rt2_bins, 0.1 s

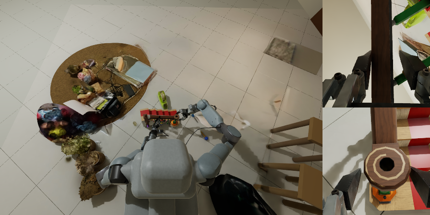R 468 -150 225, -14 68 -72, 98 20 0, 65. L 429 32 315, 93 -24 -26, -11 50 -86, 38. Camera 27 25 1453, 41 -1 -91, 0 -100 2

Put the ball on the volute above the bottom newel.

0 128 128 128 128 128 128 88 128 128 128 128 128 128 157
